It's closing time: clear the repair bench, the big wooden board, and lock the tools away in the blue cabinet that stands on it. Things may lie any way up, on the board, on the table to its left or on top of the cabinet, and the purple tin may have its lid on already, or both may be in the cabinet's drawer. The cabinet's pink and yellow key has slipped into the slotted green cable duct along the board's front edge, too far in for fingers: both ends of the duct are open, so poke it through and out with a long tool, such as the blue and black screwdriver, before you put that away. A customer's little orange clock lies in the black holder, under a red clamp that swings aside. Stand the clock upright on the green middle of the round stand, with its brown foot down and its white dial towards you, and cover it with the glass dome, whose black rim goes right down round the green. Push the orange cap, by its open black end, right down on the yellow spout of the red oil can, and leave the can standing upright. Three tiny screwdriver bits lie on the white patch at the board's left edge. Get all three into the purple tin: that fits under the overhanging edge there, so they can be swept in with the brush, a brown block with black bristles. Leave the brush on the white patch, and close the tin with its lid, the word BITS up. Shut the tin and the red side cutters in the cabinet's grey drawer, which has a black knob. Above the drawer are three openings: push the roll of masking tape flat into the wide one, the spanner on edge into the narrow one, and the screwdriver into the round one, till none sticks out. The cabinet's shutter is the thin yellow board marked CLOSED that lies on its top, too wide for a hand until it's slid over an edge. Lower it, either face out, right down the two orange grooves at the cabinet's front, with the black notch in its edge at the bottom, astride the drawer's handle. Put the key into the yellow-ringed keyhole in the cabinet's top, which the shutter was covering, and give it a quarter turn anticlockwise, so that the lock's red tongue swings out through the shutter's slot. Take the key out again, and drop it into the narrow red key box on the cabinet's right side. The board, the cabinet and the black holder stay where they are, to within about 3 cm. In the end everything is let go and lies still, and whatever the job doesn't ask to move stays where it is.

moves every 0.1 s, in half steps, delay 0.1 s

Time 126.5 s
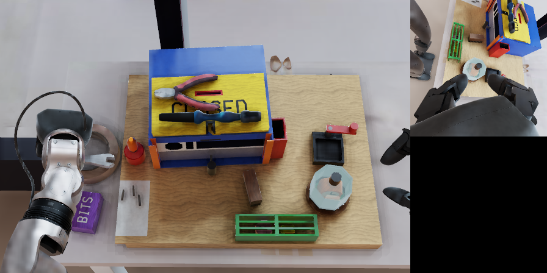C563 R558672323436573525492462592031e578635256 L440708346504598482509517598014e441666286

R415480493534456494500 L581406455520540467490
R416476495536456492500 L598406458522546463490
R417476493536456492500 L596410462524548461490
R417476493536456492500 L594414464524548461490
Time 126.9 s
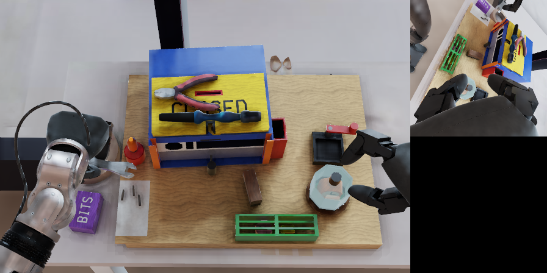C563 R544669323433571522469446578031e578639258 L454695338519597488533505594014e432666278

R417478493536458492500 L592422470524548461490
R417478493536458494500 L589428473524548461490
R417478493536458494500 L587436479522548461490
R417478491536456494500 L587442481522548461490
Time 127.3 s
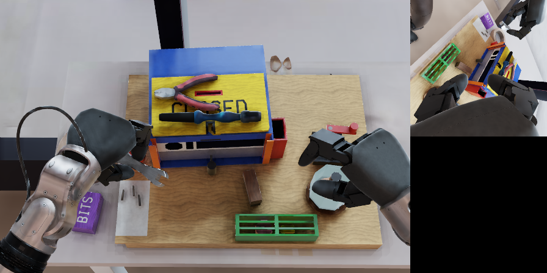C563 R530666322430569519449434555031e577644263 L470683333538592492558483580014e431666276

R421478493536458492500 L587448487522548461490
R421480493534458492500 L584454493520548461490
R421480493534458492500 L587470507520548461490
R421482491534458492500 L587486517518550463490
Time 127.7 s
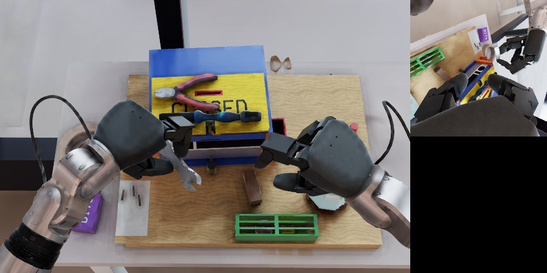C563 R515662321428567515437427525031e574649271 L487674331556582489571458557014e435668280

R451492493522474493500 L553496513511530475490
R478500495510488495500 L516504505503514490490
R494502496
R494498496
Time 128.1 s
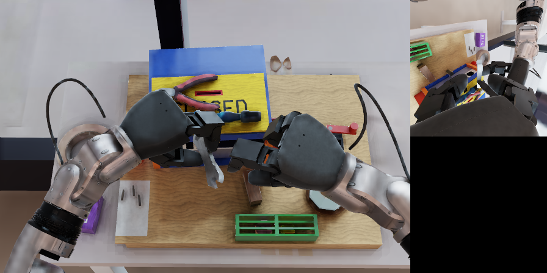C563 R508660321429569514432427508031e570651276 L495673333564575483574447541014e441668285

R494498496 L500494500
R494498496 L500494500
R494498496 L500494500
R496498498 L498494500
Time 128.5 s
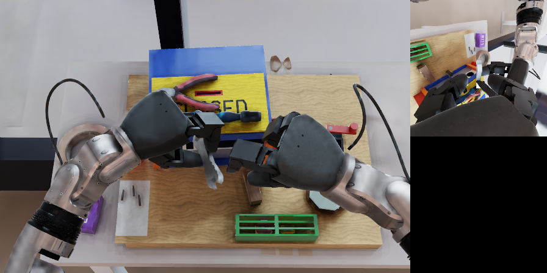C563 R508661320428569513432427507031e570651276 L495674333564575483574446541014e441668285

R498496498 L498496500
hold
hold
hold
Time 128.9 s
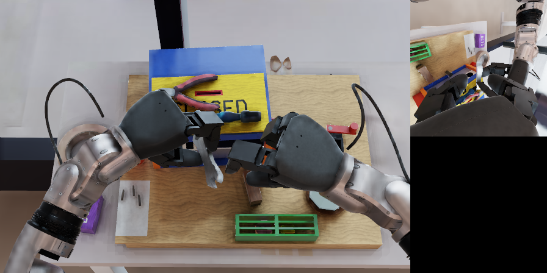C563 R507660320428568513432427506031e570652277 L495673333564575483574446540014e441668285

hold
R488512501
R476522501
R474524502
R480524501500500500500
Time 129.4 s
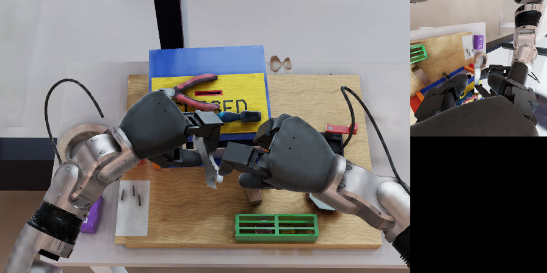C563 R504662320428568512432427506031e568653278 L495673333564575483573446541014e441668285

R484522503
R486520503
R492516502
R492516502
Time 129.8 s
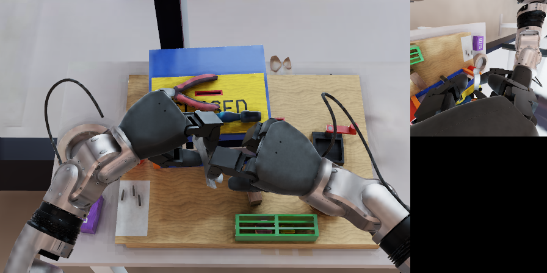C563 R501665320427568512432427505031e566655279 L495673333564575483573446541014e441668285

R490516503
R488516503
R490516505
R494512502
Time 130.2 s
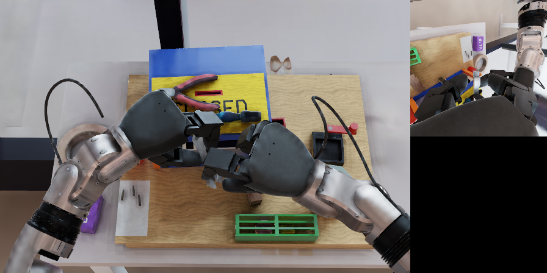C563 R500666320427567512433426505031e565657280 L495673333564575483573446541014e441668285

R500510502
R502506500500502500468
R502506500498502500468
R500504500498500500478
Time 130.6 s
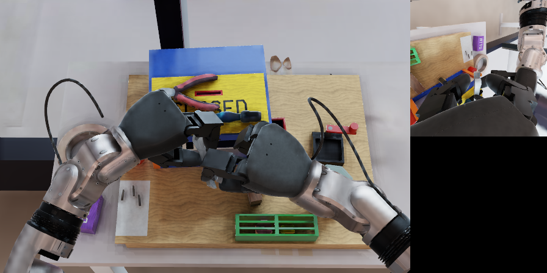C563 R499667321427568512433426506016e565657280 L495673333564575483573446541014e441668285

R500502498500500500494
R500504500500500500494
R500502500500500500494
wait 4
L500500500500500500522
L500500500500500500522
L486484503500500500516
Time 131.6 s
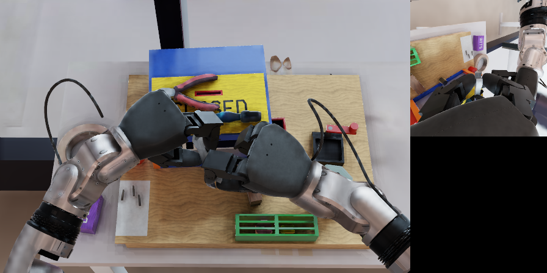C563 R499668321427567512433426506009e565657280 L495673333564575483573446541017e441668285

L472466508500500500511
L462452508500500500508
L459450510500500498507
L474468506500500498506
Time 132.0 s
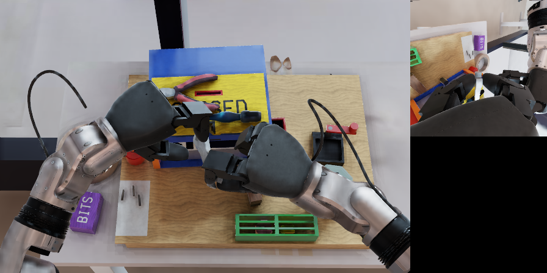C563 R499668321427568512432427507009e565657280 L490668334564575484574446541025e439665286

L488484505500500498506
L498494502500500498505
L498496502500500500505
L498496502500500500505
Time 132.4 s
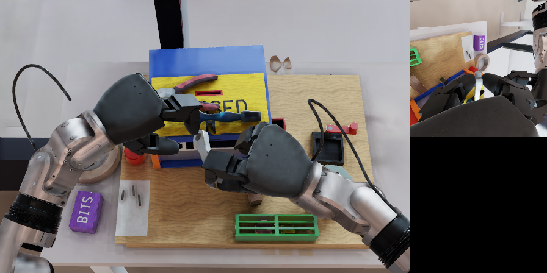C563 R499668321428568512432427507009e565657280 L488665335565575484573445541026e438664286

L498498502500500500505
L498498500500500500505
L500498500500500500505
L500498500500500500505
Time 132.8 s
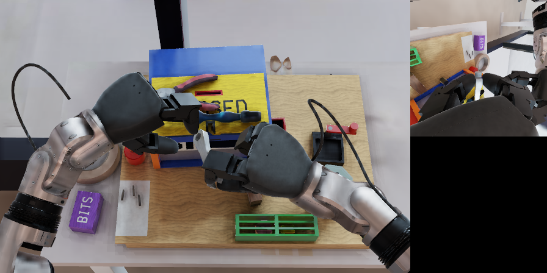C563 R499668321428568512432427506009e565658280 L488665335565574484573445541026e437664285

L500500500500500500505
L500500500500500500505
L500500500500500500505
R488522499505500482494 L459508492492478498505
R478546497508500465494 L417514485486456499505
R476560495513500449494 L391514478482442497505
R482558497517500443494 L395508478484440495505
R484556499523500443494 L391506480484438495505
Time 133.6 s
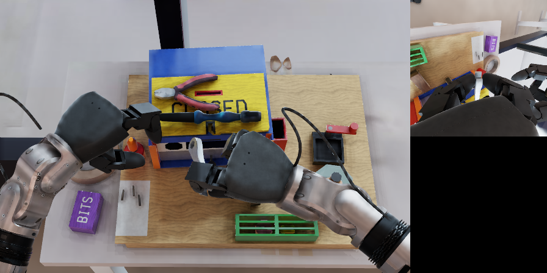C563 R495675320446582516417445501009e562658282 L471669331568573495557453567026e429664272

R484560497527500444494 L387504483484438495505
R486566497533502446494 L385506483484438497500
R486570499539502450494 L381508483484438497500
R486576503544502457494 L379508483484436499500
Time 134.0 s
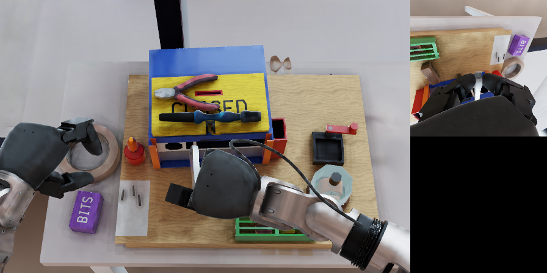C563 R492684319471591529405471495009e559659284 L453672328568573509530461587026e423663260

R488584505546504461494 L377508485484436499500
R493570510533502474494 L417502491490458501500
R499548520519502485494 L460498496496480502500
R505526518508502494494 L484500499498492502500
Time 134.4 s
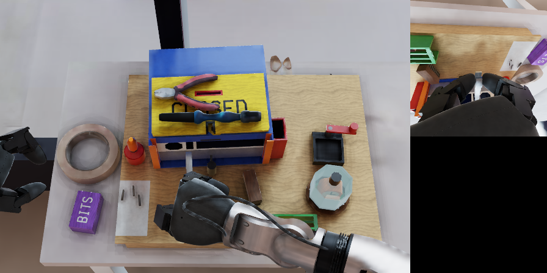C563 R490696320488586549401491491009e554664285 L437673325565573523502468595026e421661252

R502514508 L490506497498496504500
R500506500 L492506496
R500504498 L494506496
R500504498 L494502498
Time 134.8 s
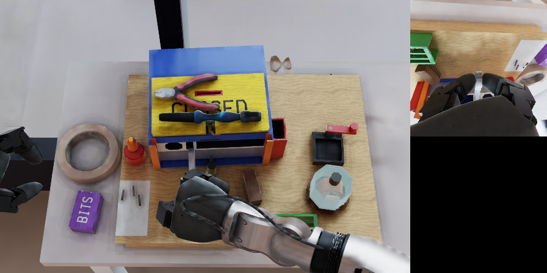C563 R490698322490586551401493492009e553665285 L436673325564573524500469595026e421661252

R500504498 L496502500
R500504498 L496502500
hold
hold
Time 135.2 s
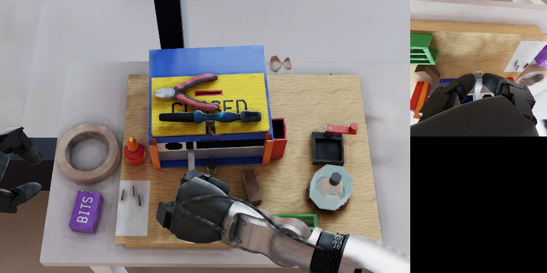C563 R490698322490585551401493492009e553665285 L435673325563573524500469595026e421660252

hold
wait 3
R498500506502498500494
R497500512
R497500516
